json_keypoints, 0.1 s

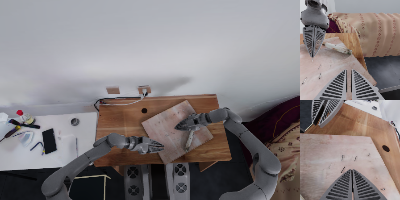R 518 -145 66, 7 69 -72, 94 20 28, 0. L 383 -32 91, -4 -84 -54, -100 5 0, 11. Camera 80 50 1302, 47 -2 -88, -6 -100 -1
{"right": {"points": [509.5, -227.9, 152.4, 508.2, -147.5, 62.8, 527.0, -143.5, 68.3]}, "left": {"points": [388.1, 68.4, 155.6, 368.1, -31.7, 90.6, 398.7, -33.1, 90.6]}}

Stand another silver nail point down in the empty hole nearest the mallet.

{"right": {"points": [528.1, -208.7, 179.8, 528.0, -141.1, 80.1, 544.6, -132.8, 87.8]}, "left": {"points": [388.2, 68.4, 155.6, 367.5, -31.7, 90.7, 399.5, -33.2, 90.8]}}
